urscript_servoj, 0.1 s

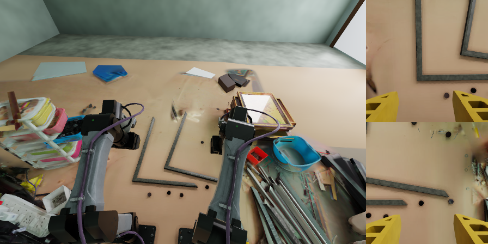R joints -16 78 93 -82 -7 -14, 271 -208 285, 40 0 -91, -1 -100 -1, 46. L joints 9 77 92 -82 4 9, 273 180 283, 40 -1 -92, -2 -100 0, 46. Camera -101 -66 813, 70 4 -71, 6 -100 1
servoj([-0.2834, 1.3551, 1.6252, -1.4370, -0.1138, -0.2420]) # right
rq_move(129) # right
servoj([0.1633, 1.3382, 1.6028, -1.4289, 0.0772, 0.1656]) # left
rq_move(129) # left

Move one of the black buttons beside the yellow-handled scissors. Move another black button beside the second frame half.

servoj([-0.3897, 1.3706, 1.4243, -1.3533, -0.1225, -0.4159]) # right
rq_move(154) # right
servoj([-0.0335, 1.2518, 1.3846, -1.3774, 0.0127, 0.0467]) # left
rq_move(153) # left
